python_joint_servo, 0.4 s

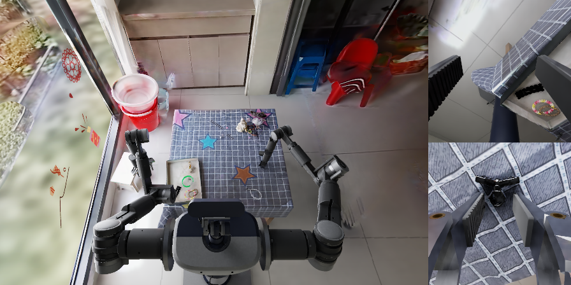R joints -29 66 32 -60 58 92 -33, 577 -315 19, 0 1 -100, 88 -48 0, 32. L joints -129 -106 88 -103 22 145 -32, 446 413 159, -9 -1 -100, 66 -75 -5, 74. Camera -157 -2 1401, 55 1 -84, 0 -100 -1
right.servo_j([-0.509, 1.155, 0.565, -1.048, 1.013, 1.606, -0.582])
right.gripper.move(0.032)
left.servo_j([-2.247, -1.845, 1.529, -1.790, 0.378, 2.527, -0.560])
left.gripper.move(0.074)

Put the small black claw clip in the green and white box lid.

right.servo_j([-0.511, 1.155, 0.564, -1.047, 1.013, 1.603, -0.589])
right.gripper.move(0.000)
left.gripper.move(0.073)
